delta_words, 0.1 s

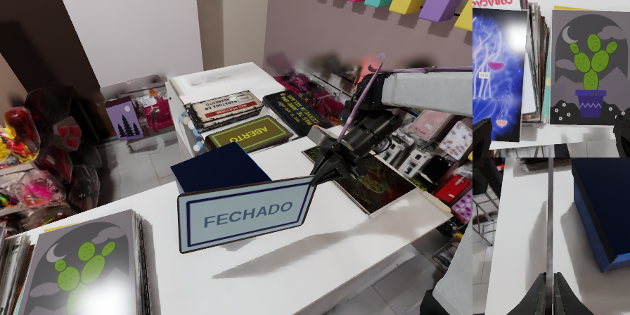R 167 380 324, -73 58 -36, -34 16 93, 4. L -383 257 63, -16 89 42, 93 -1 37, 90. Camera 568, 0 69 72, 100 0 0

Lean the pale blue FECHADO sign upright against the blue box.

R left 17 down 16 away 27 tipaway 4 ccw 8 tipright 3 close 4 L right 0
